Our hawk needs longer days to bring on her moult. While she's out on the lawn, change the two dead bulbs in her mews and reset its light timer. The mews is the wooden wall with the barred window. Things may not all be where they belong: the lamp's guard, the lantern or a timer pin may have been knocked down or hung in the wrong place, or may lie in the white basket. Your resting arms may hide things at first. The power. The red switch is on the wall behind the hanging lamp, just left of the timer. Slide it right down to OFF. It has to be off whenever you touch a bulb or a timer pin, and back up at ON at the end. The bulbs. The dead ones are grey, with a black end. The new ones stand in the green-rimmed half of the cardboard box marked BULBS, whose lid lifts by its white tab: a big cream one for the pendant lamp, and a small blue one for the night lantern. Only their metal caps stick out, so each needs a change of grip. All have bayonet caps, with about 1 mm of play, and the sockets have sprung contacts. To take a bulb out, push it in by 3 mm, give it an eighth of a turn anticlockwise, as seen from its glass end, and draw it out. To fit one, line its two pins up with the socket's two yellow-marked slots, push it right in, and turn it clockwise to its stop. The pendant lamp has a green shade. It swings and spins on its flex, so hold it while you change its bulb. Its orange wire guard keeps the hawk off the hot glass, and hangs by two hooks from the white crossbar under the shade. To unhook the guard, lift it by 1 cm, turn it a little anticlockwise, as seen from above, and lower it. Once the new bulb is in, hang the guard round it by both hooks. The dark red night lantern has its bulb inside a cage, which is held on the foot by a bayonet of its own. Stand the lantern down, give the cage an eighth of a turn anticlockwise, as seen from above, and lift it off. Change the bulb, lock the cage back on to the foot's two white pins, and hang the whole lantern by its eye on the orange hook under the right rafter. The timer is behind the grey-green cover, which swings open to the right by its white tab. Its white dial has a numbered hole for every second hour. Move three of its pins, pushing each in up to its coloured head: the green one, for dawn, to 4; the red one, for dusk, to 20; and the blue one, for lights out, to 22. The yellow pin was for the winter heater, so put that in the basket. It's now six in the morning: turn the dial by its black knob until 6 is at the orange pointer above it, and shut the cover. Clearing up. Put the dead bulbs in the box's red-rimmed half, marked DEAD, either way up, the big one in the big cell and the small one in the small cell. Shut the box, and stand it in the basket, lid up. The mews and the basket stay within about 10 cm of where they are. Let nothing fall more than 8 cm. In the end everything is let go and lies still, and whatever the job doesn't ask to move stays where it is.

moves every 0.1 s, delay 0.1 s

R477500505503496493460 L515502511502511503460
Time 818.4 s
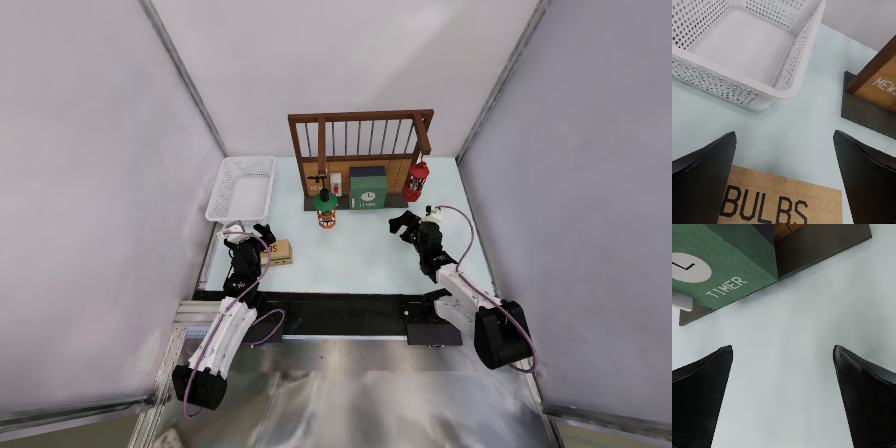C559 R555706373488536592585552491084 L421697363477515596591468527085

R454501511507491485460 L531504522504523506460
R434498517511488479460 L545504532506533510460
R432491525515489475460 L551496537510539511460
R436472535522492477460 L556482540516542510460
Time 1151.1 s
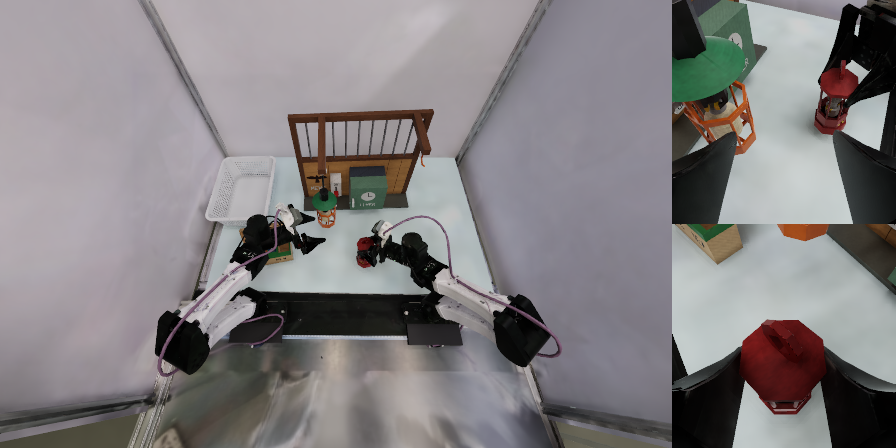C559 R517702348419525553555501584057 L482680354591510539540500408084

R493491507507503508490 L519550484499507506500
R494491507506503507490 L519551485500507506500
R494492506506503507490 L519550485500507506500
R494491506506503507490 L519548486500507505500
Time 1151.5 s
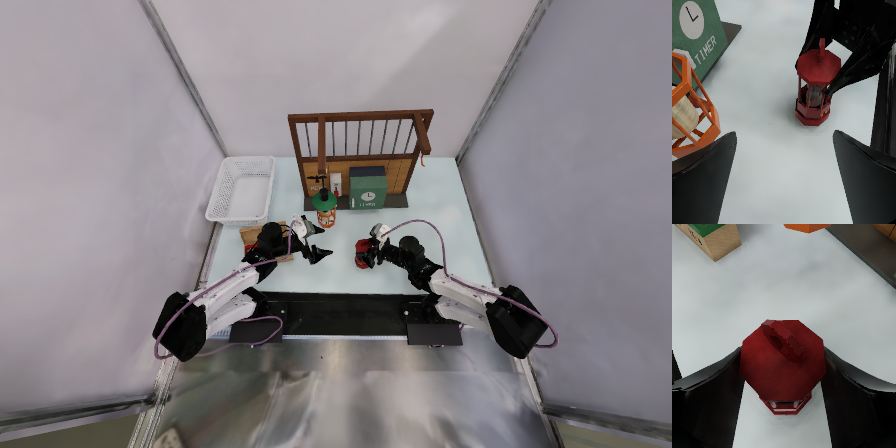C559 R516706348419524553555501583057 L488694349594517531532499405084

R494492506506503507490 L520547489501506504500
R495492505505502507490 L521545493502506503500
R495490506506502507490 L521543496502505502500
R495490505506502507490 L521539500503504501500
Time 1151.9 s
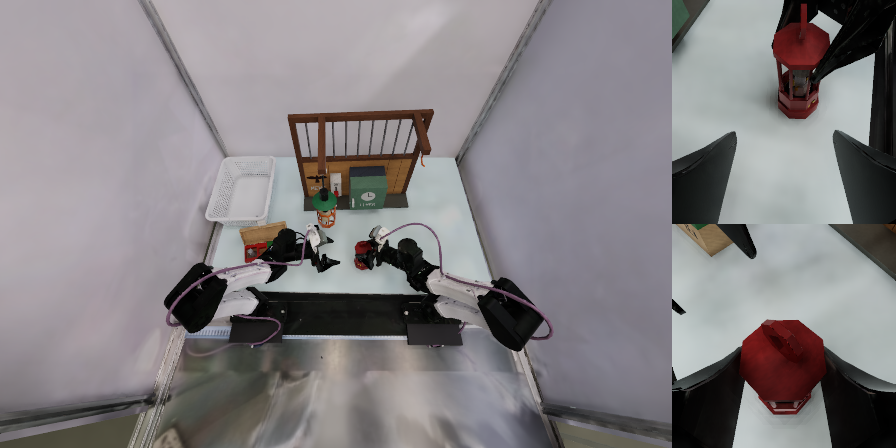C559 R516709349419523554555500583057 L495709346594524523525497403084

R495492505505502506490 L519532501504503499500
R496494504504502505490 L518526501505503498500
R497494503503502505490 L512512501506502497500
R498496502502502504490 L511506501506502497500
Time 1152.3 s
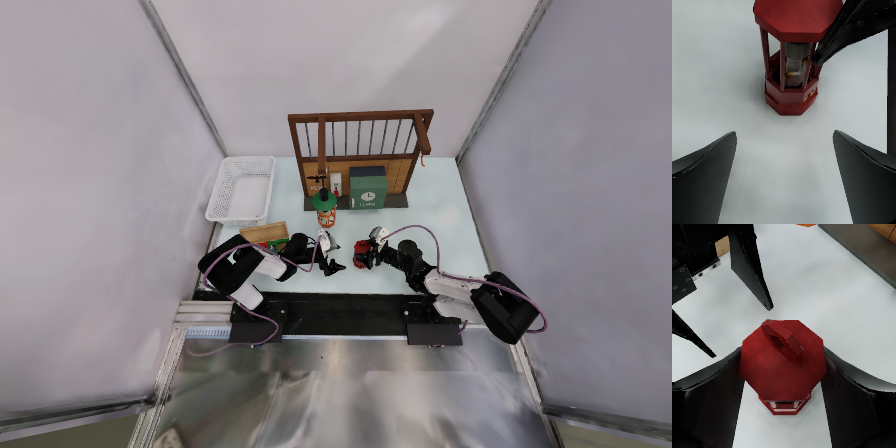C559 R515710349418519555555499583057 L501723346594528520522495402084

R498497502502502503490 L511503502506501496500
R498499502501502503490 L511508501505501497500
R498499502501502503490 L509509500503501499500
R499500501501502502490 L507505500503501499500
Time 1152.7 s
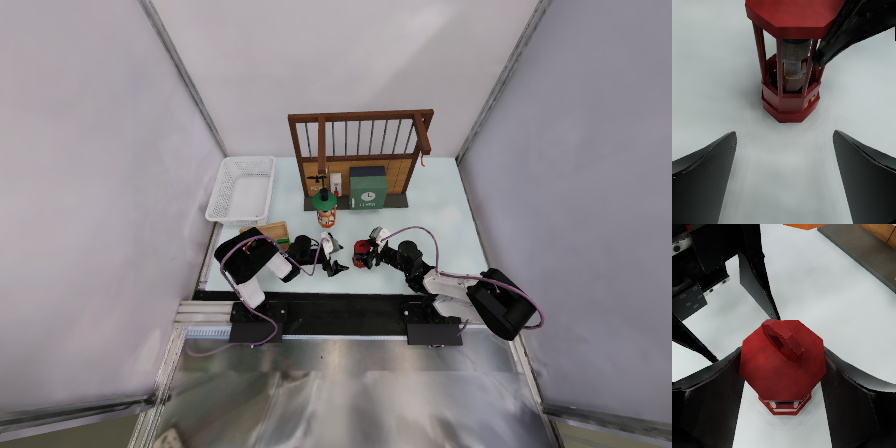C559 R515710350418517555556499583057 L503726347595526520521498402084

R499501501 L508501501503501498500
L507505500503501498500
R499502500 L506510497
R500504500 L505510497
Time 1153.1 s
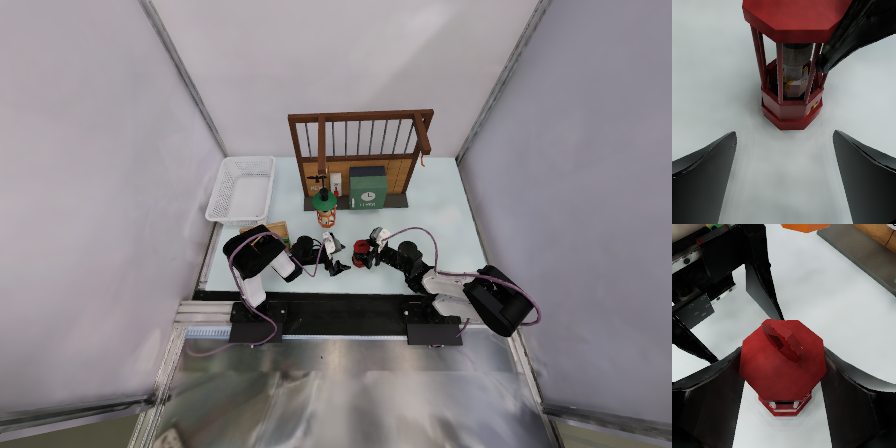C559 R514710350418516555556499583057 L505727348595524520521499402084

R500504500 L506506497
R500504500 L505503498
R500504499 L503501497
R501504499 L501501497
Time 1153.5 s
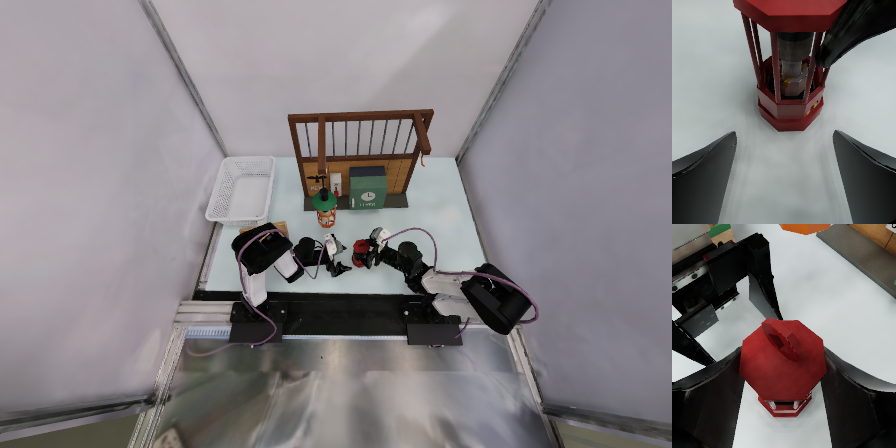C559 R514710350418515555556499583057 L506729348595524520521500402084

R501504499 L501502496
R501504499 L501502496
R501504500 L500503496
R501504500 L500503496
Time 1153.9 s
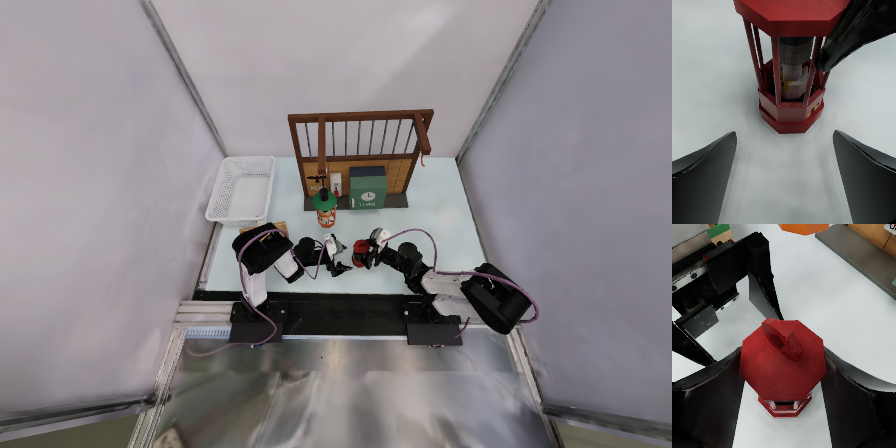C559 R514709350418514556556498583057 L507728348595523521521500402084

R501504500 L499503497
R501504499 L499502497
R501504499 L499502498
R501504499 L498502498
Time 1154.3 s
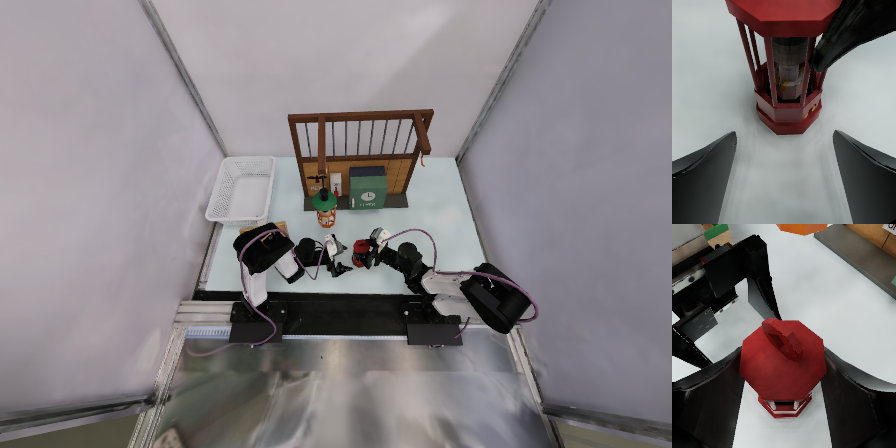C559 R514710350419514557557499582057 L507728348595523520520501402084

R501504499 L498502498
R501504499 L498502498
R501505499 L498502499
R500506499 L498502498
R500508499 L498502499
R501508499 L499502499
